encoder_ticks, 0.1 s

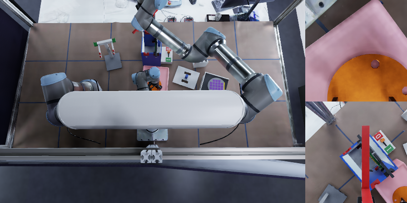R joints 58 3 61 -126 126 84, 648 33 535, -1 0 -100, -68 -73 1, 14. L joints -19 -141 -97 -77 -103 146, 315 -24 123, 0 0 -100, 67 74 0, 74. Camera -141 -15 1607, 21 1 -98, -1 -100 -1
2709,2079,2741,609,3478,3001,14,1830,448,941,1176,879,3713,74

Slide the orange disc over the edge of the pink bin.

2709,2079,2741,609,3478,3001,0,1810,436,961,1172,865,3650,74
